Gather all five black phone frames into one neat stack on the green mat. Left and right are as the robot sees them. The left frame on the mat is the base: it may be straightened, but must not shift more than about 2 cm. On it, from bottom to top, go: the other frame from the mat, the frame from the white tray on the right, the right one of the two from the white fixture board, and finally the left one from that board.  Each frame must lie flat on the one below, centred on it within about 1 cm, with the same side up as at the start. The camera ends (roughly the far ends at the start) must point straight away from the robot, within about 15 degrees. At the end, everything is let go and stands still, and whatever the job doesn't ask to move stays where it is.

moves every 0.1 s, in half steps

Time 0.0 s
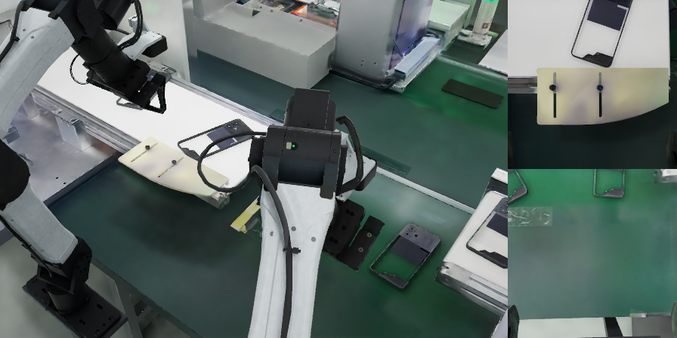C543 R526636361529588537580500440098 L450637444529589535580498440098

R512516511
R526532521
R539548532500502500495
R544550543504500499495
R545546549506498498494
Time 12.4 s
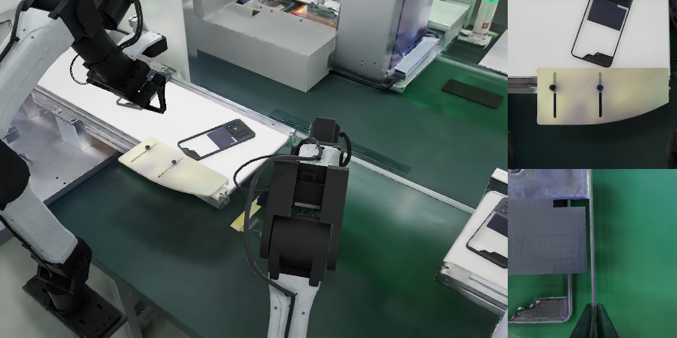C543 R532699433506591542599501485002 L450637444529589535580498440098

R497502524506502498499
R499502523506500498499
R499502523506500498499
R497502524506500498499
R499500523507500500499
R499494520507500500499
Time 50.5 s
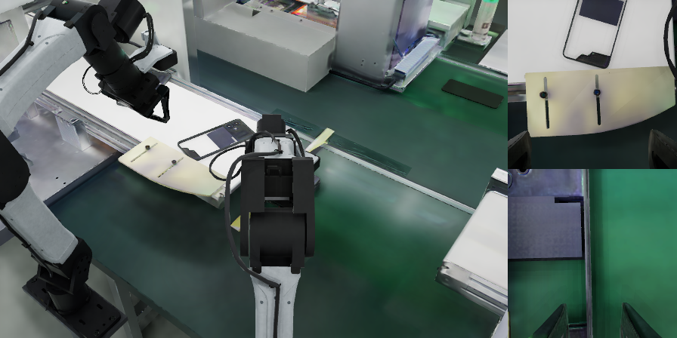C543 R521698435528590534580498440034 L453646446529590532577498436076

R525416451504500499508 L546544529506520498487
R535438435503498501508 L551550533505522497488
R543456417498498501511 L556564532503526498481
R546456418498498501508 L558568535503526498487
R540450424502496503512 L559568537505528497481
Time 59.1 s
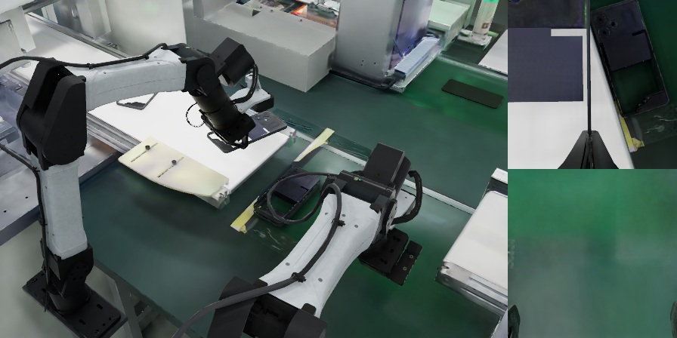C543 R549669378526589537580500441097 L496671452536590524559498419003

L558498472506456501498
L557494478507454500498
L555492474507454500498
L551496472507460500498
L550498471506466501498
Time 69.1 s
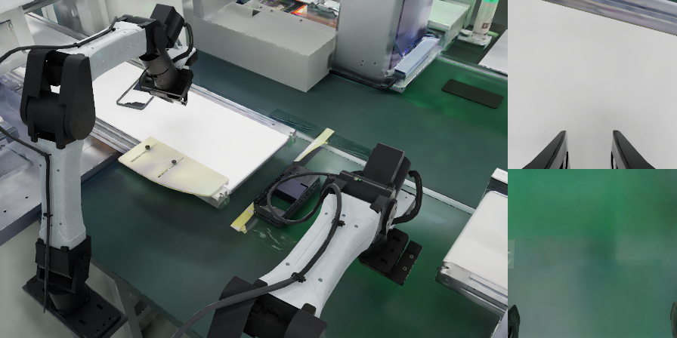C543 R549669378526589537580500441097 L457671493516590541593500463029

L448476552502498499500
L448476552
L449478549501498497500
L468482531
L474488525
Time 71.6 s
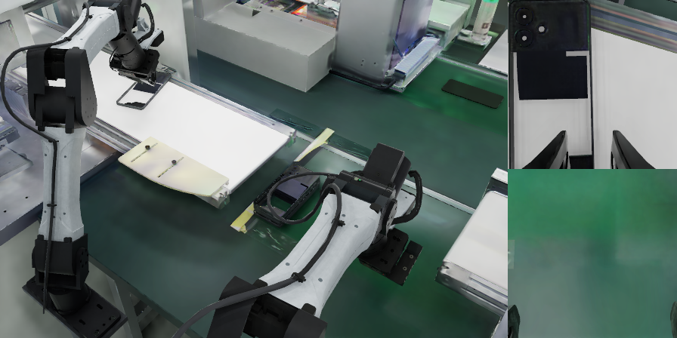C543 R549669378526589537580500441097 L436670512515589542594499467029

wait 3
L500520500
L499534498
L499536498
L500530500503498501500
L500514507509498499500
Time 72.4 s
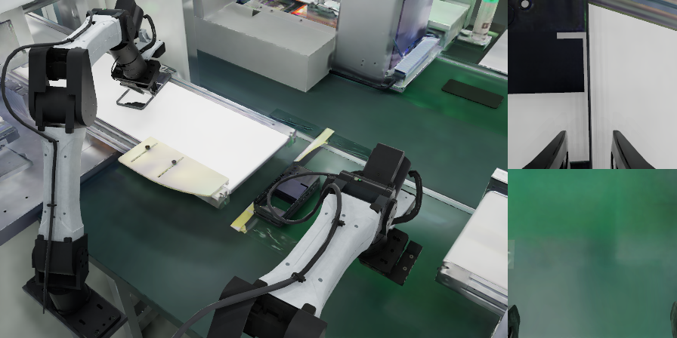C543 R549669378526589537580500441097 L436678511515591538594499467029

L500512507509498499500
L499504506509498499500
L500494507511498498500
L500492507511498498500
L501494504509498499500
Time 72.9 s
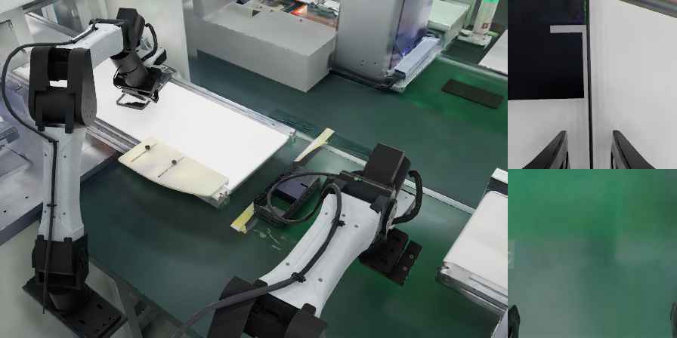C543 R549669378526589537580500441097 L436682512515591540594499466029

L500498500507498500500
hold
L499498496
L498498494
L498498494
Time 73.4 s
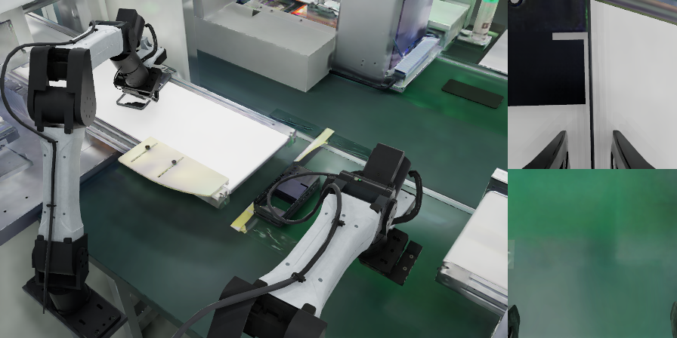C543 R549669378526589537580500441097 L436682512516590542594499466029

L498498494
L497498492
L497498492
L498498494
L498498494
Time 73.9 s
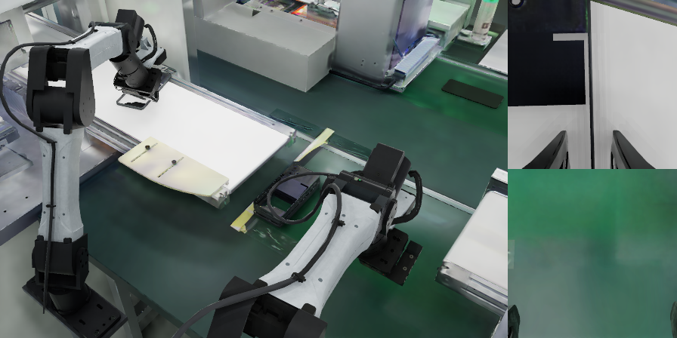C543 R549669378526589537580500441097 L436682512516589543594500466029

L498498494
L498498494
L498498494
L498498494
L498498494
L499498496
hold
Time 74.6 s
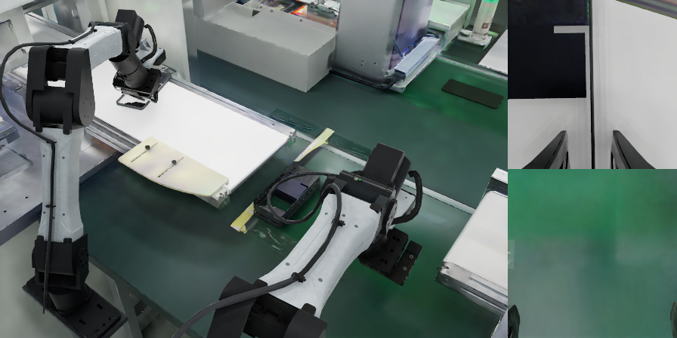C543 R549669378526589537580500441097 L436682511515590542594500467029

hold
hold
hold
L501498502502500499470
L501498502502500499470
L502498503502500499489
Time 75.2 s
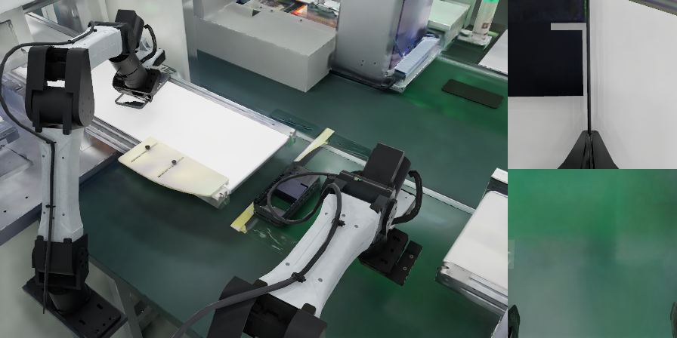C543 R549669378526589537580500441097 L436682511514590542595500468003

L503498505
L503498505
L501498504
L509472513
L517444525
L521428531
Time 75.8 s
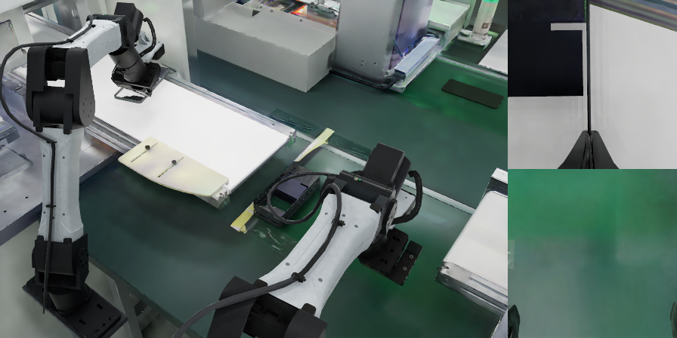C543 R549669378526589537580500441097 L436679512514590542595500468003

L520440533
L515482511493502500498
L508514502487500502498
L503528498487500502498
L504526502491500501498
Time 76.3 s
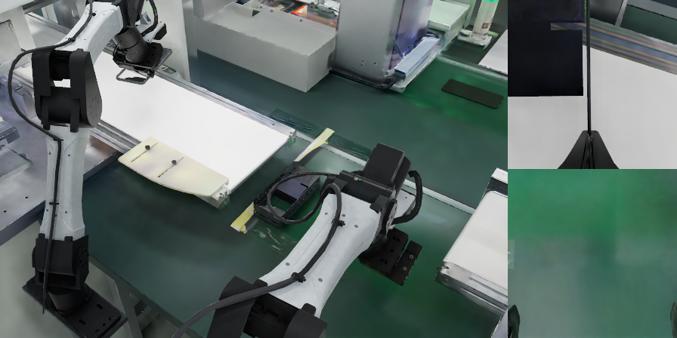C543 R549669378526589537580500441097 L438668515515589544595499468003

L505518507
L505514511
L524514496498504501498
L541512479
L559514459501508502498
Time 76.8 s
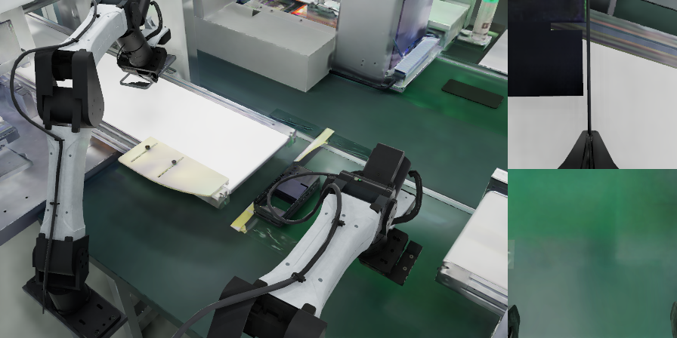C543 R549669378526589537580500441097 L442672512516591539594498466003

L565502446503508501498
L563472450512506499498
L561454461518504498498
L559460459518504498498
L560472457513504498498
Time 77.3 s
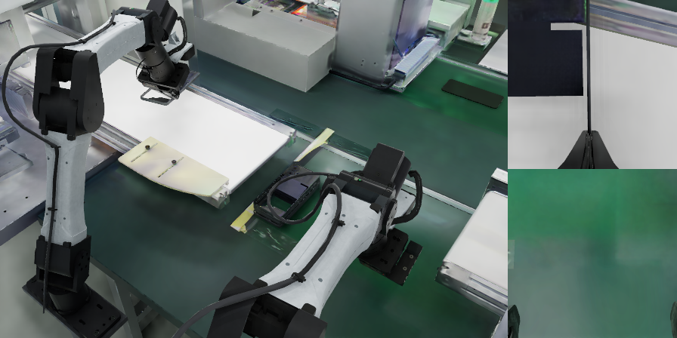C543 R549669378526589537580500441097 L456673498518591536591498460003

L561482454512504499498
L559482455512502499498
L558480453512502499498
L558478453512502497498
L559478455512502497498
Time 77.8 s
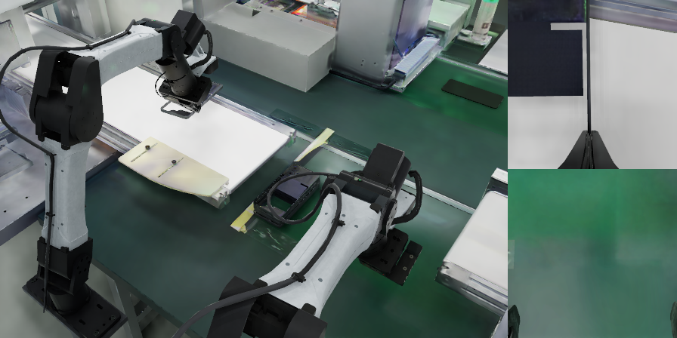C543 R549669378526589537580500441097 L470673486520591536589498454003

L558480453511502498498
L561482454511502498498
L559482452511502498498
L557484452511502498498
L555482453511502498498
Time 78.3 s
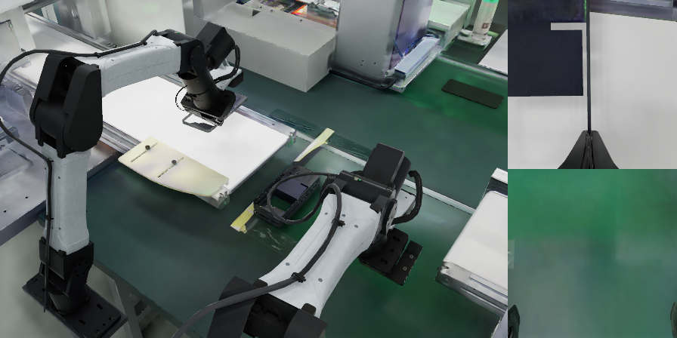C543 R549669378526589537580500441097 L483673473522591535586499449003

L557482452509500496498
L557482452509500496498
L557484452508500497498
L557486452508500497498
L555486453508500497498
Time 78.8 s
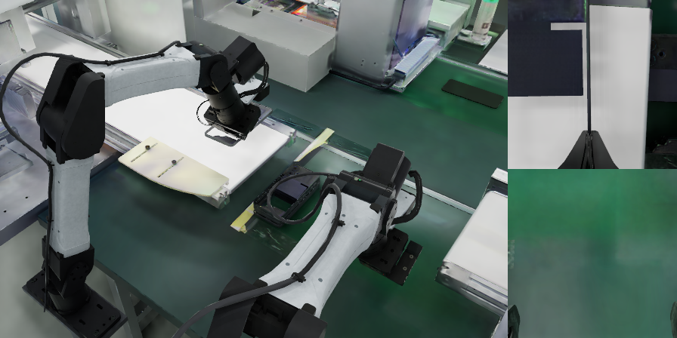C543 R549669378526589537580500441097 L495673462524591535583499445003

L557486452508500497498
L558488453509500499498
L559488455509500499498
L562490455507500500498
L563494457506500501498
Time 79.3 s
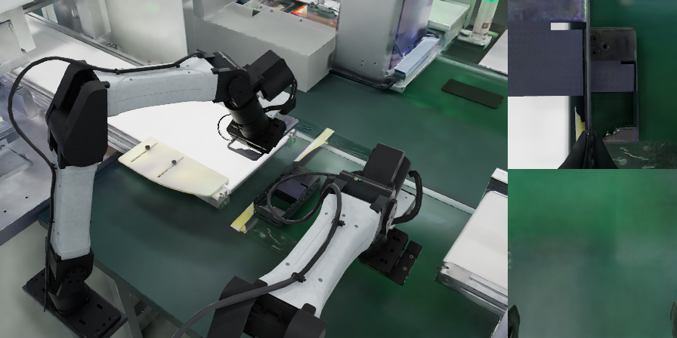C543 R549669378526589537580500441097 L510671447528589535580499440003

L562504455
L559506455504496502498
L557510456504494502498
L557512456504492502498
L545536470504492502498
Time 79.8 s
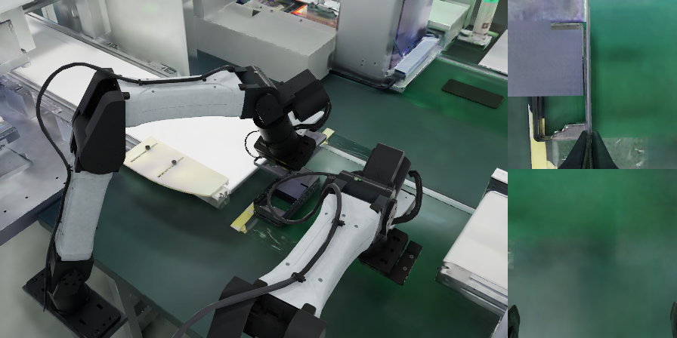C543 R549669378526589537580500441097 L523672435529589534579498438003

L531560481505492504498
L514554500505492504498
L507562510507492503498
L505560518506494501498
L504560517507496500498
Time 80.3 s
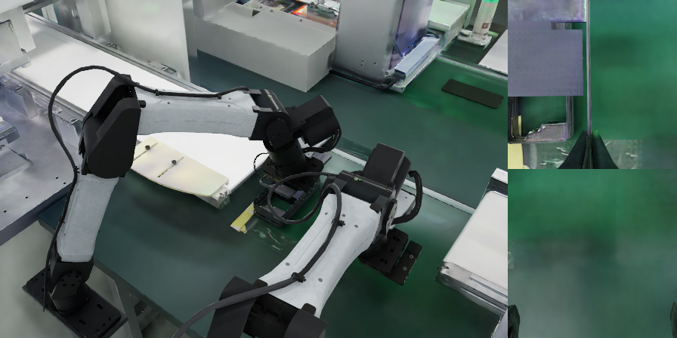C543 R549669378526589537580500441097 L525681431527590534579499439003

L506548515507496500498
L504540519506496498498
L502534521506496498498
L497534521506496501498
L494530523506498501498
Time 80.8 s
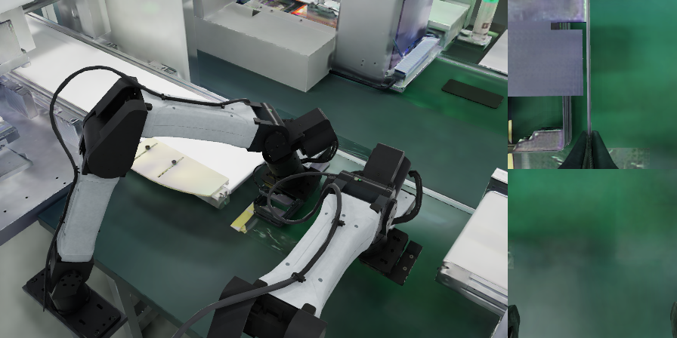C543 R549669378526589537580500441097 L525687432528590535580499440003

L493528524506498501498
L491530523506498501498
L493526522
L496518519
L500512517
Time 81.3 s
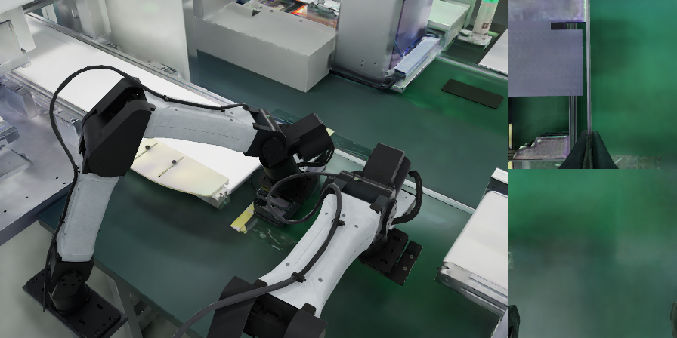C543 R549669378526589537580500441097 L524691433527590535581499441003

L499508516
L497508514
L496510512
L496508512
L495508511
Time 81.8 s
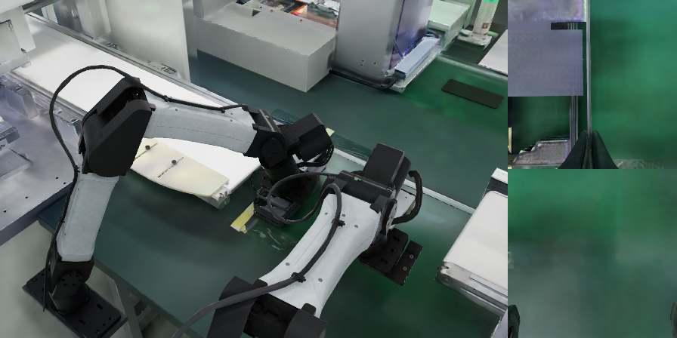C543 R549669378526589537580500441097 L524691434528589536580499440003

L497506509
L497504507
L499504503
hold
hold
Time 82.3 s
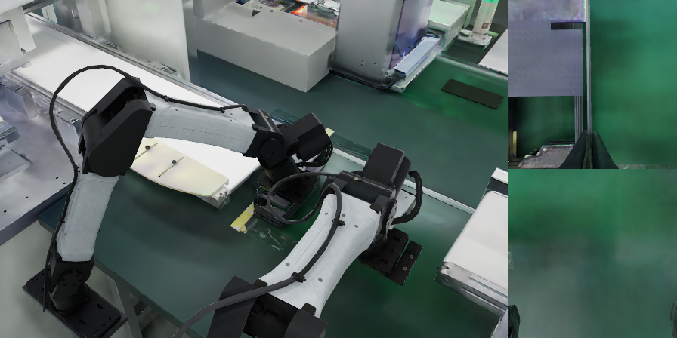C543 R549669378526589537580500441097 L523691435527589537580500440003

hold
hold
hold
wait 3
L497512507
L495524513
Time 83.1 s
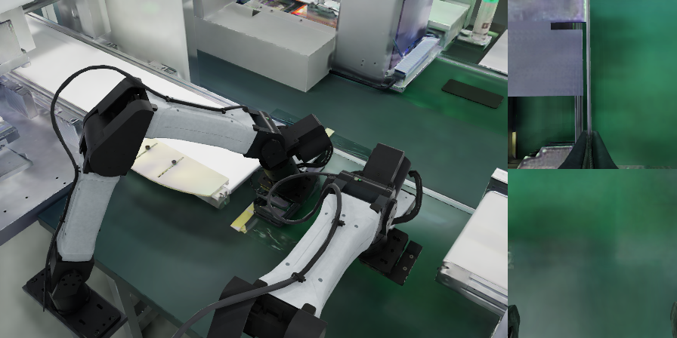C543 R549669378526589537580500441097 L523692435527589537580501440003

L493528515
L493530515
L498524511
L503518508
L502516506
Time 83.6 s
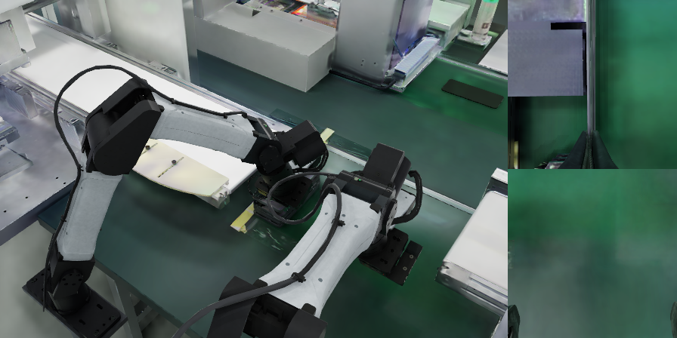C543 R549669378526589537580500441097 L522697438526589538581502441003

L502518503
L501518502
L503520501
L504514499
L504508499
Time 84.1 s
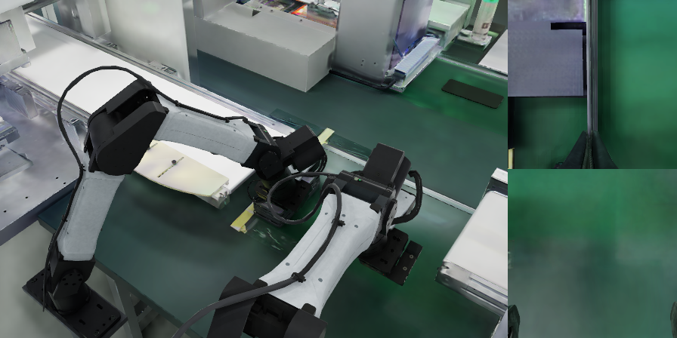C543 R549669378526589537580500441097 L522701438526589538581502441003

hold
hold
hold
hold
L499502496
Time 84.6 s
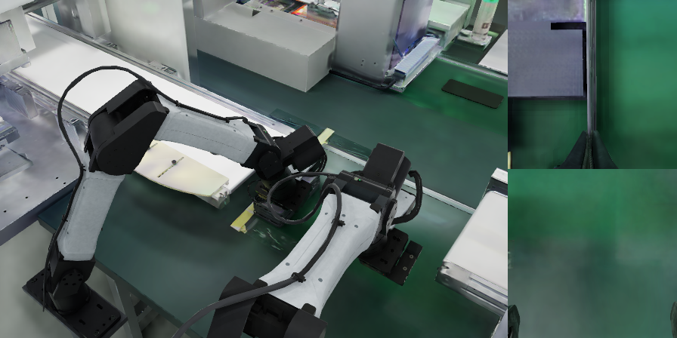C543 R549669378526589537580500441097 L522701439527589538581501441003

hold
hold
L499500498498500501528
L499500498498500501528
L501500497498500501519
